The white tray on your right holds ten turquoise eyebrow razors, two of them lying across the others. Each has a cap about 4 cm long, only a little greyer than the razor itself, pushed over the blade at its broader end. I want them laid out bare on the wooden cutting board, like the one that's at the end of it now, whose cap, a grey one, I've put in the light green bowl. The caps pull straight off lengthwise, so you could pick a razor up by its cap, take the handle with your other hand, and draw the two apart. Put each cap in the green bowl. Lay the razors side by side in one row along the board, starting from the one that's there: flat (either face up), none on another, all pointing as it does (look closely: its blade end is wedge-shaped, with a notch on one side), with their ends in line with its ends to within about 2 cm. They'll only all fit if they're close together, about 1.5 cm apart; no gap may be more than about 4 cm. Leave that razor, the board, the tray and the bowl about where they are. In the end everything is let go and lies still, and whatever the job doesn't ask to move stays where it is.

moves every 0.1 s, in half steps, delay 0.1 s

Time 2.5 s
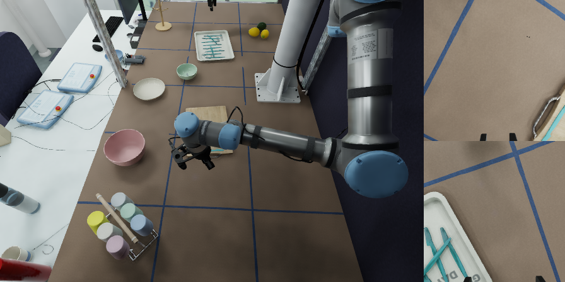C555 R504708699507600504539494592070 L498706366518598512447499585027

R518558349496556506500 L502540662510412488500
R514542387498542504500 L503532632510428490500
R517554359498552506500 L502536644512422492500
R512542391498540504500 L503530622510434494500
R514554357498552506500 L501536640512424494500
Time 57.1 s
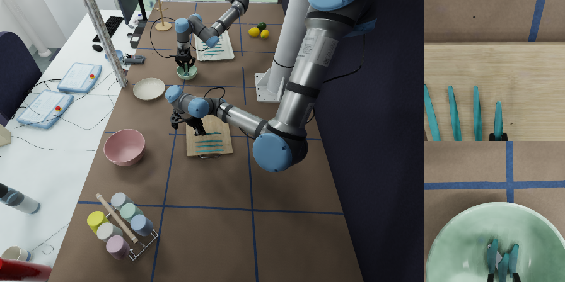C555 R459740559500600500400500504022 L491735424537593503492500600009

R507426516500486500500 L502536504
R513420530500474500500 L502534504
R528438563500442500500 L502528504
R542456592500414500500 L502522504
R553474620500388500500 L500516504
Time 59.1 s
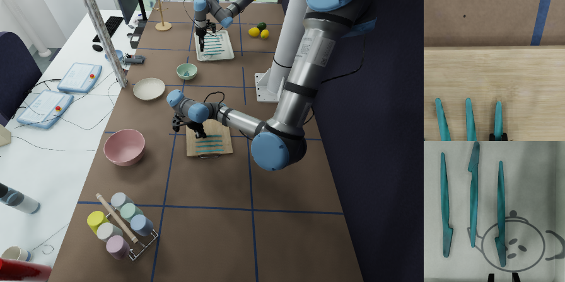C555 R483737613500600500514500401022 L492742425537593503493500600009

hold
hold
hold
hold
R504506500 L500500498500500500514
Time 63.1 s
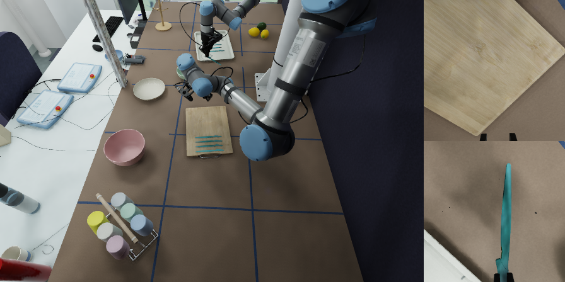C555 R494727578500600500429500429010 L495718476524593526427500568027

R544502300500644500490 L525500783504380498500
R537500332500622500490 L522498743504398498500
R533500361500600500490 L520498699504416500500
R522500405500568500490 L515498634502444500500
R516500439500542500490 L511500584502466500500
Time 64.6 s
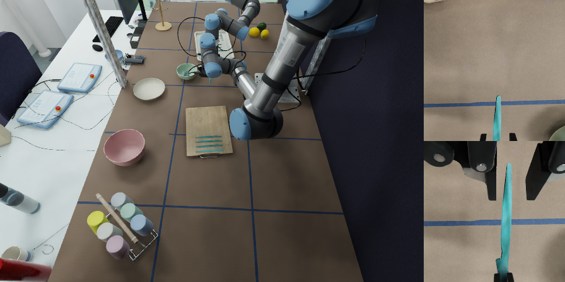C555 R502727544500600500400500504010 L498718521502593537400500508027

L500502500
L500506502
L500522510
L501536518
L503548526500502500500
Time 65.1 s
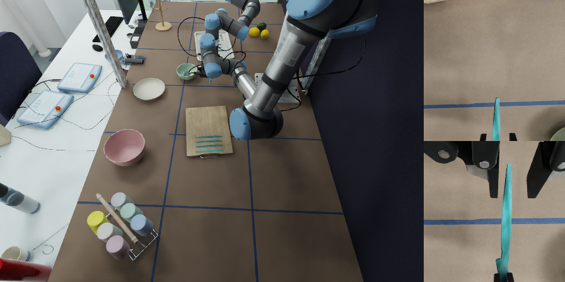C555 R502727545500600500400500504010 L498719521503593537400500508027

L501554532
L503546528
L501536524
L501524516
L500512510
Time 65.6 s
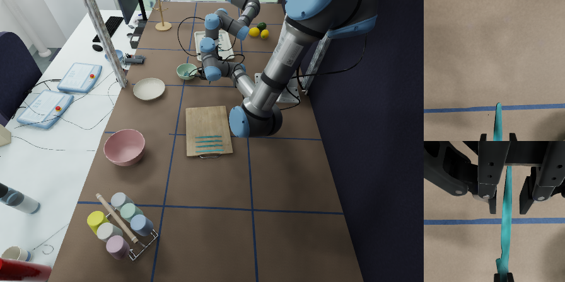C555 R502727545500600500400500504010 L499726524503593536400500509027

L500506506
L500502504
hold
hold
hold
L500498502502500500473
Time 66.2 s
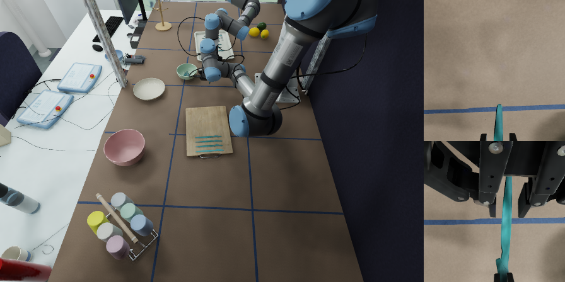C555 R502727545500600500400500504010 L499728525503593537400500509027

L500500502500498500473
L500500502500498500473
hold
L500500498500500500488
R500500502 L500500496500500500491
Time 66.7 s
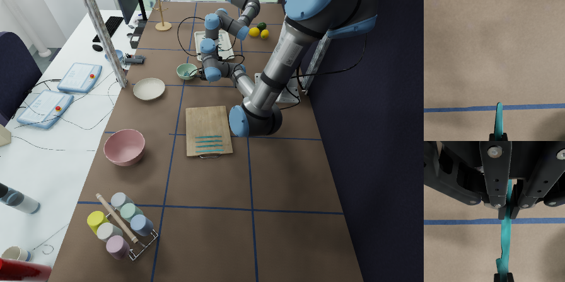C555 R502727545500600500400500504010 L499728526503593537400500508009

R500500510 L500500488500500500491
R501500520 L497500478500500500491
R503500532 L497500466
R502500544 L494500456
R500498542 L494498450500504500491
R495498536 L494498446500508500491
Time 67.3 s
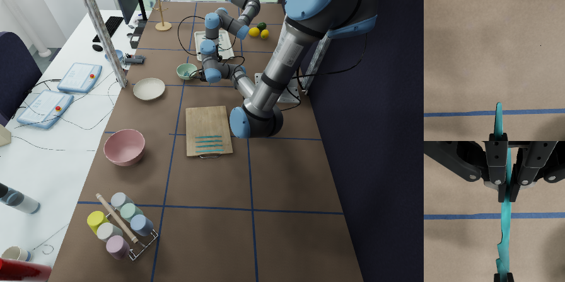C555 R502727548500600500400500504010 L499728523503593537400500508009

R463500529 L491498416500526500491
R433500523 L490498388500544500491
R375500521 L486498338500570500491
R327500519 L482498301500592500491
R295516520 L481498269500606500491
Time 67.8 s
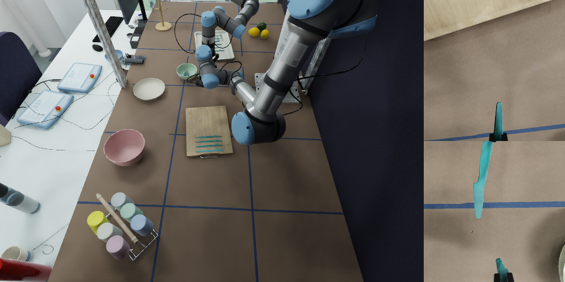C555 R494727552500600500400500504010 L498728509509593535403500525009

R275532521 L478496249502616500491
R299560520 L478500239502620498491
R327584517 L478502235502622498491
R380574513 L479524231502624498491
R424560509 L479544225502626498491
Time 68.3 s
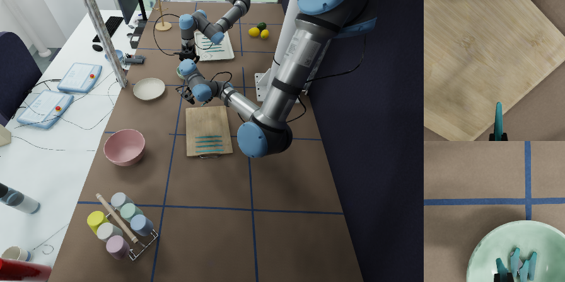C555 R465734554500600500400500504010 L494729474526593524432500573009

R458536506 L480544243502618498491
R478520503 L483540258502610498491
R488510502 L486530306502588496491
R494504502 L490518356500564496491
R496500502 L494508410500540498491
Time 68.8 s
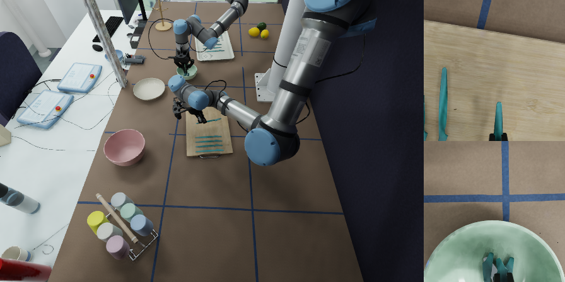C555 R458740555500600500400500504010 L492734441535593507479500598009

L496504448500520498491
L497502472500510500491
L497500484
L498500490
L498500492
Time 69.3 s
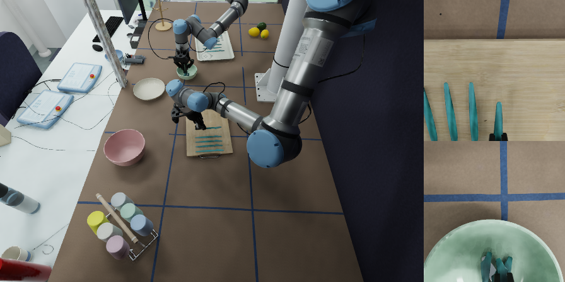C555 R457740556500600500400500504010 L491735433537593503492500600009

L498498494
L500498496
L500500498
hold
hold
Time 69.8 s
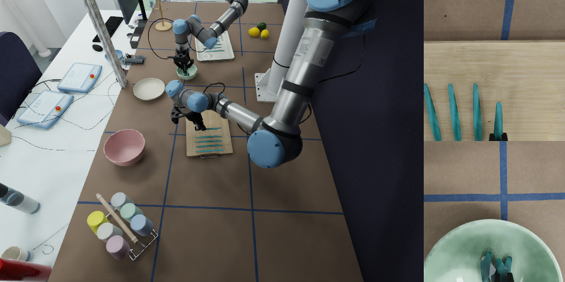C555 R457740556500600500400500504010 L491734432537593503492500600009

hold
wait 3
R500502500500500500514
R500502500500500500512 L500502502
R500500500500500500512 L500510502
R500498500500500500512 L500518502
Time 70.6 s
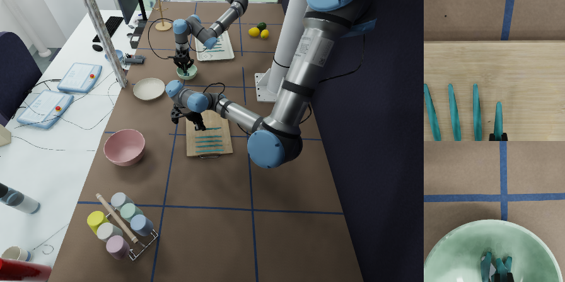C555 R457740555500600500400500504011 L491734432537593503492500600009

R502472500500502500510 L502530502
R502444502 L502536502
R517428517500510500500 L500536500
R531422537500520500500 L500534500
R569440577500542500500 L500528500
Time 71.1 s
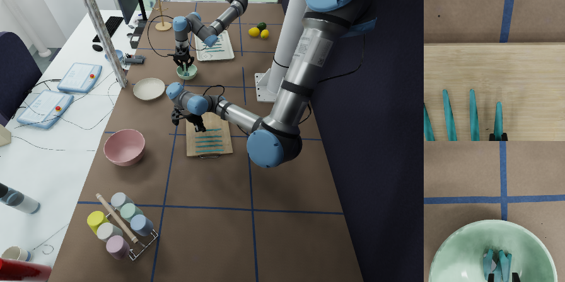C555 R458735556500600500400500505022 L491738432537593503492500600009

R602460612500562500500 L500524500
R634478645500580500500 L500518500
R655488668500594500500 L500512498
R671496679500602500500 L500508498
R679498687500606500500 L502504498
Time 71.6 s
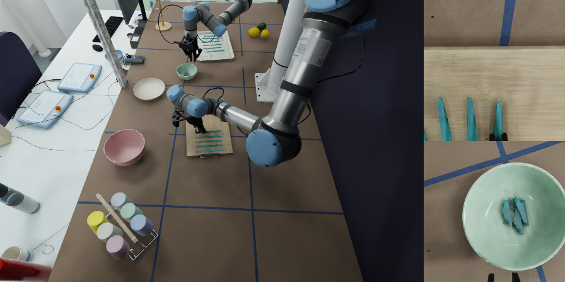C555 R473729573500600500407500537022 L491741432537593503492500600009

R684498689500608500500
R686498691500608500500
R686516691500608500500
R686536691500608500500
R673548679500602500500
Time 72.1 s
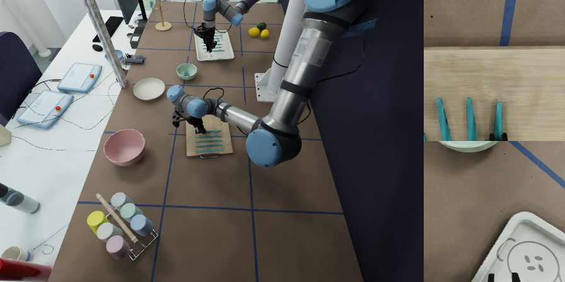C555 R500730601500600500442500581022 L491742432537593503492500600009

R663554668500596500500
R629540633500576500500
R598526602500558500500
R565514564500538500500
R537506537500522500500
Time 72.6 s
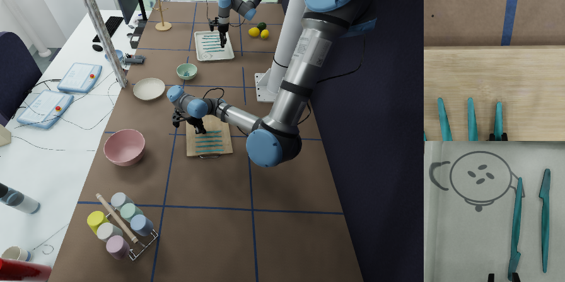C555 R522736624500600500483500599022 L491742432537593503492500600009

R521502519500512500500
R510500510
R506500504
R504500502
hold
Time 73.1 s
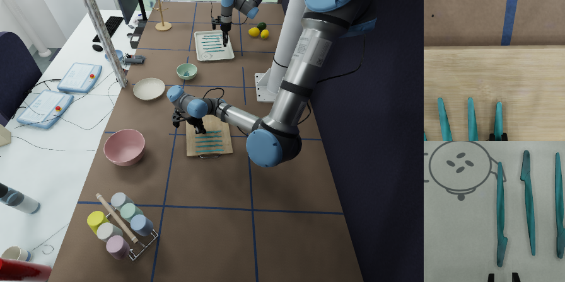C555 R525737628500600500491500600022 L491742432537593503492500600009

hold
hold
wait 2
R496508500 L498500500500500500514
R492514498 L498500502500500500507
R482536497 L498500500500500500507
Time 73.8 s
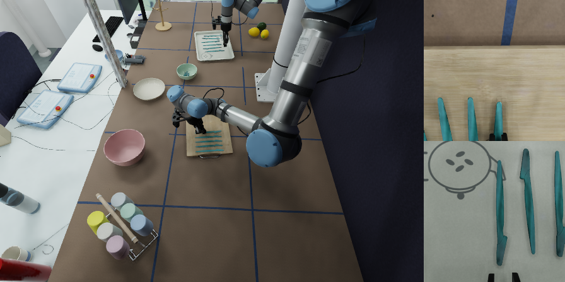C555 R526737628500600500491500600022 L491742432537593503492500600009

R472554495 L500498500500500500507
R472556495 L500480500
R474552497 L500462500
R482538499 L500434500
R488526498 L500414498
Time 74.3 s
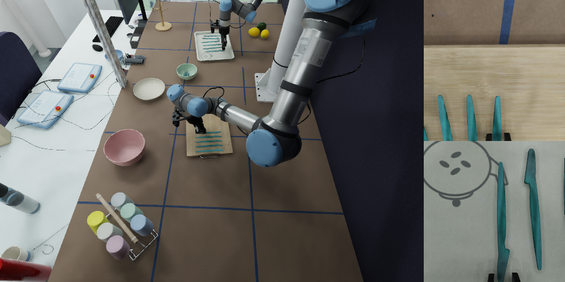C555 R523743627500600500491500600022 L491740432537593503493500600015

R492516498 L500420498
R496508498 L500432498
R496506500 L500454498
R498504500 L500472496
L500484496
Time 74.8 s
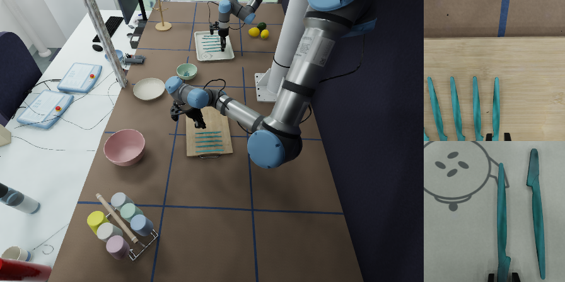C555 R521746627500600500491500600022 L491730432537593503493500600015

L500492496
L500496498
hold
hold
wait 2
R500498500500500500478 L500500500500500500512
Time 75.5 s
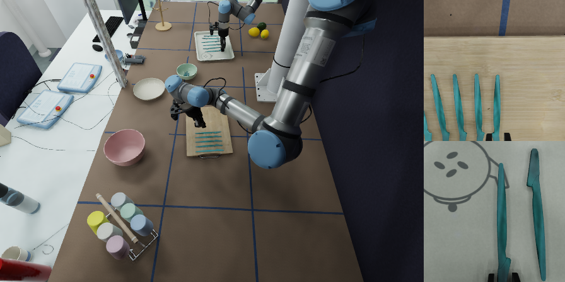C555 R521746627500600500491500600022 L491728432537593503492500600015

R500498500500498500478 L500500500500500500512
R500498500500498500478 L500500500500500500512
L500500500500500500512
R500488500500498500487
R500478500500500500490
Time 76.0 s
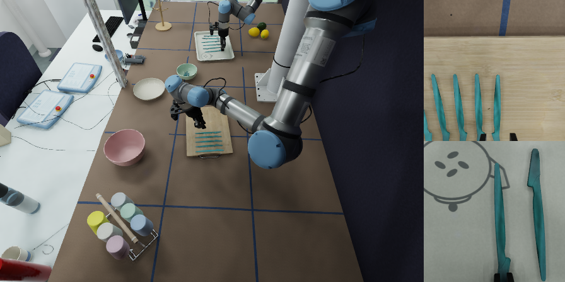C555 R521746627500600500490500600010 L491728432537593503492500600027

R500440500500500500490 L500482502
R500404500500500500490 L500462506500496500500
R495388478500488500490 L503444536500482500500
R490384456500478500490 L507430568500468500500
R478412403500452500490 L513442626500440500500
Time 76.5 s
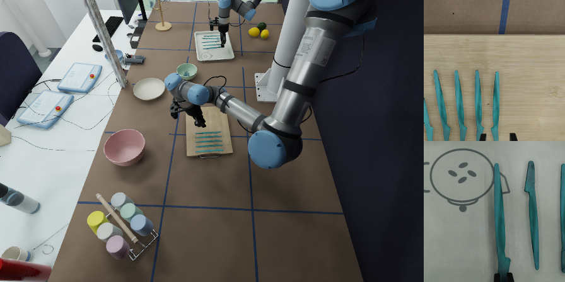C555 R521736626500600500488500599010 L491725433537593504490500599027

R466440355500428500490 L519456673500418500500
R455464312500406500490 L524474715502398500500
R447482280500390500490 L532486743502386498500
R445492262500382500490 L532492757502380498500
R442498250500376500490 L535496771502372498500
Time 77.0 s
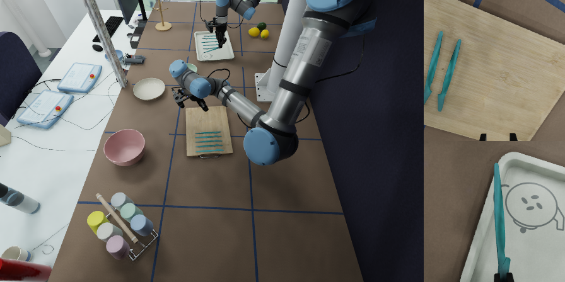C555 R515727604500600500452500588010 L493718457532593517451500587027

R442498244500374500490 L535498785502364498500
R442500242500374500490 L536498799502358498500
R444498254500380500490 L536498799504358498500
R447498266502386500490 L536498797504358500500
R459498309502408500490 L532496757506378500500
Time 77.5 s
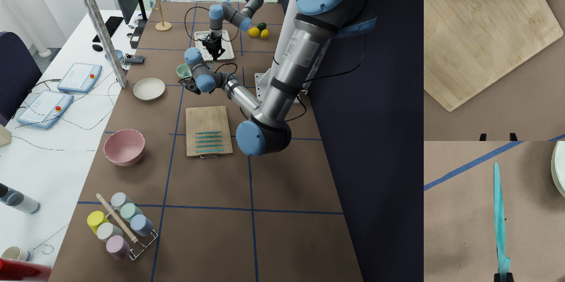C555 R506727567500600500409500541010 L497719490517594530413500549027

R468500351502428500490 L528496713506398500500
R480500403500452500490 L522494651506428500500
R490502442500472500490 L516496593504456498500
R497502470500484500490 L510498550502478498500
R499502484500492500490 L507500526502490500500
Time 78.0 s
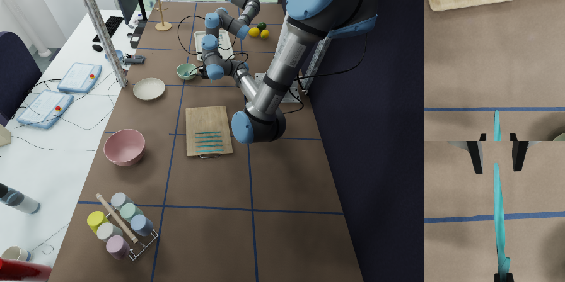C555 R502727546500600500400500507010 L500718518501593537400500503027

R502502492 L505500514
R502502494 L504502508
R502502496 L502502506
hold
hold
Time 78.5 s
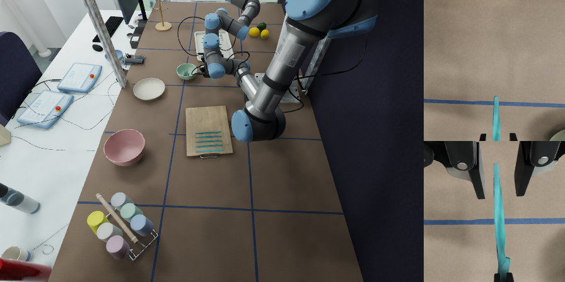C555 R502727545500600500400500504010 L501718521500593537400500500027

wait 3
L500502498
L500506500
L500520508
L501536516
L503548524500498498500
L503556530
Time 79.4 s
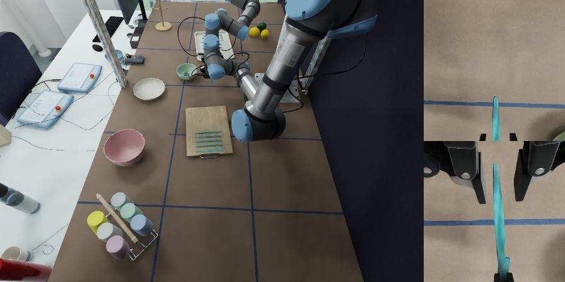C555 R502727545500600500400500504010 L501720521500593537400500500027

L503548526
L503538520
L503524514
L502514508
L500508504
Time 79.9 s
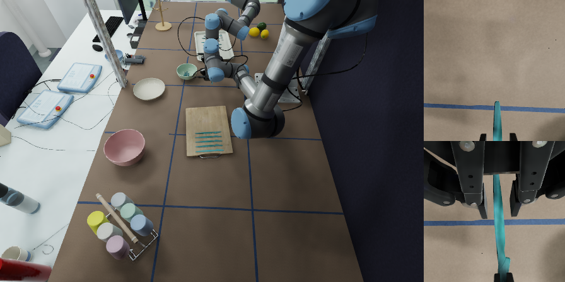C555 R502727545500600500400500504010 L501727525500593537400500500027

L500504502
hold
hold
hold
L500498500500498500472
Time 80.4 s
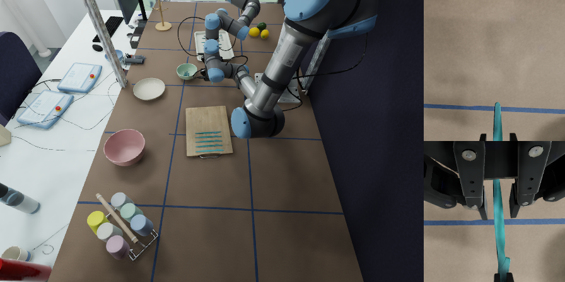C555 R502727545500600500400500504010 L501728525500593537400500499027

L500498500500496500472
L500498500500496500472
hold
R500500502 L500500498500498500487
R500500502 L500500496500500500491
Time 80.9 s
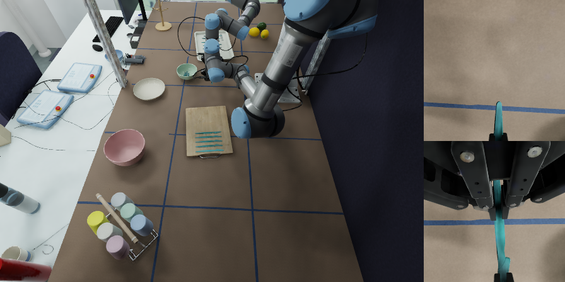C555 R502727545500600500400500504010 L501728525500593537400500498009

R500500512 L500500488500500500491
R499500522 L501500478500500500491
R499500534 L501500468
R498500542 L500500458
R494500540 L498500452500506500491
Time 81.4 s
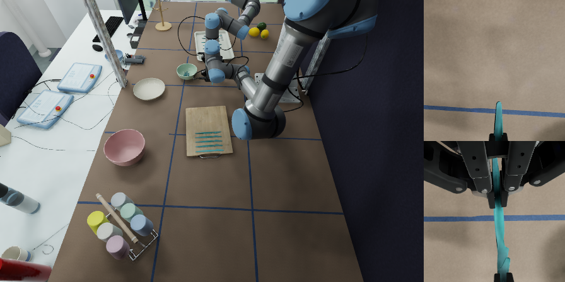C555 R502727547500600500400500504010 L502728523500593537400501497009

R491500534 L496500450500510502491
R461500528 L489500420500532502491
R431498523 L484500391500552502491
R375502525 L478500343500582500491
R329504527 L472498303500606500491
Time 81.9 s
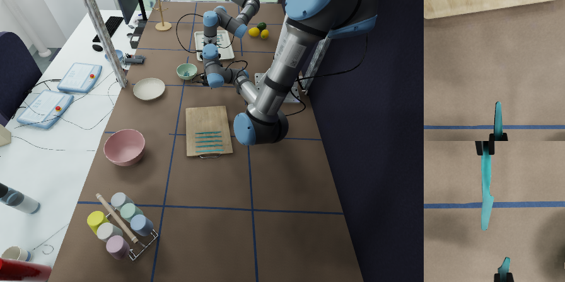C555 R498727552500600500400500504010 L501728513503593537400500509009

R307532526 L467498273500624500491
R299560526 L464498251500634500491
R335574522 L464512241502640498491
R371578517 L464526237502642498491
R416558511 L469526283502616498491
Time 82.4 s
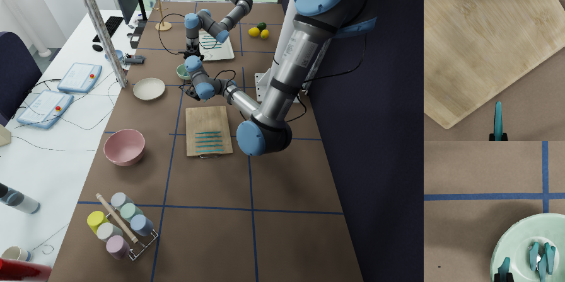C555 R472733556500600500400500504009 L497728482522593528422500563009

R452538506 L469536277502620498491
R474520501 L467542271502624496491
R488510498 L472534297502610496491
R494504496 L475526323502594496491
R496500496 L481516369502570498491
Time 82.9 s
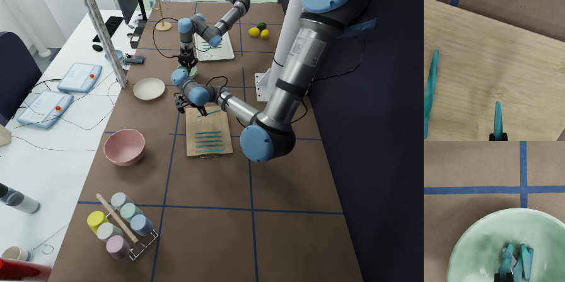C555 R464740558500600500400500504009 L493733453534593511468500595009

R498498496 L487508412500544498491
L492504450500524498491
L495502474500512500491
L495502486
L498502492
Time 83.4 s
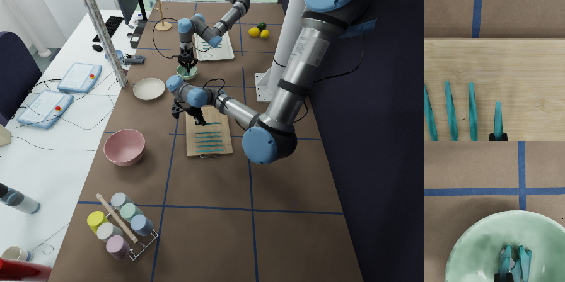C555 R463740557500600500400500504009 L491734440537593503492500600009

L498500494
hold
hold
hold
hold
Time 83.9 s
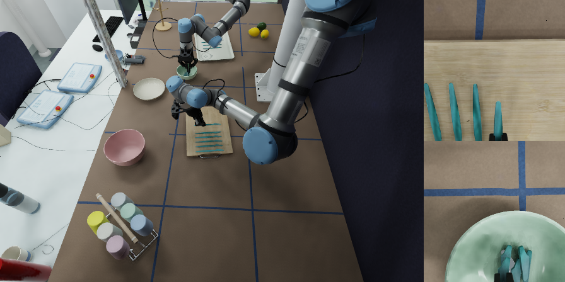C555 R463739557500600500400500504009 L491734439537593503493500600009

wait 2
R500502502500500500514 L500502502
R500502502500500500512 L500504502
R500500502500500500512 L500512502
R500498502500500500512 L500520502
R500472502500500500510 L500528504
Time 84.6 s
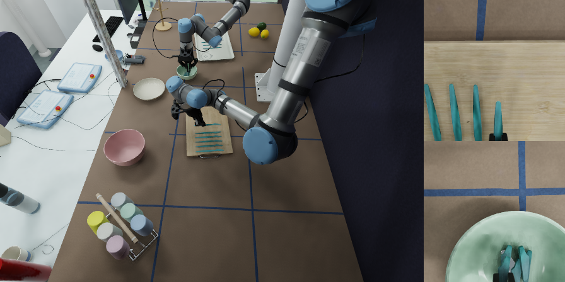C555 R463739557500600500400500504017 L490735439537593503492500600009

R500444502 L502536504
R505432522500486500500 L502536504
R510426540500474500500 L502534504
R523444585500442500500 L502528502
R535462625500416500500 L502522502
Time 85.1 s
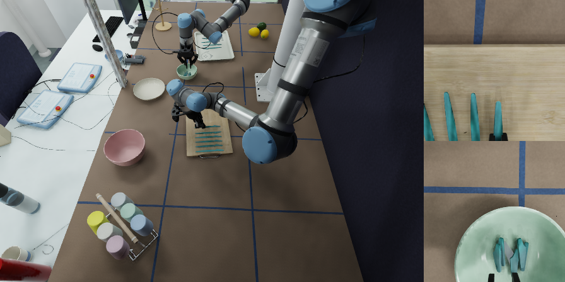C555 R464732559500600500400500499021 L490739439537593503492500600009

R544478664500390500500 L502516502
R553488690502370500500 L502510502
R558492706502360500500 L502506504
R560494714502354500500 L502504504
R563506718500350498500 L500504504
